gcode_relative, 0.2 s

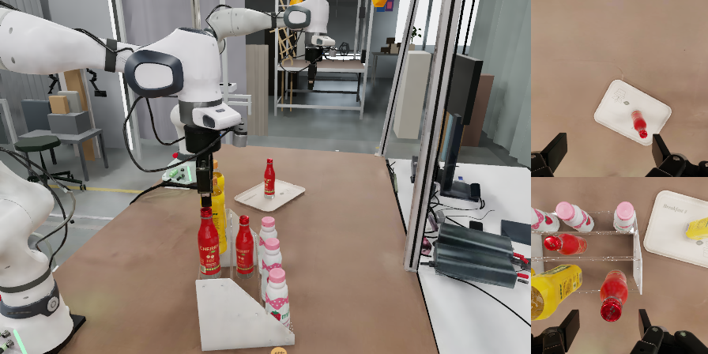R 429 -404 402, 1 0 -100, 29 -96 0, 67. L 574 525 493, -4 -4 -100, 4 -100 4, 88. Camera 712 -1128 778, -18 90 -39, 98 20 0

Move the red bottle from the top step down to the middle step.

T1 G91 G1 X-0.3 Y-0.1 Z-3.9
T2 G91 G1 X-1.6 Y-0.8 Z-2.2 A0.0 B-0.1 C-0.5 S55.4
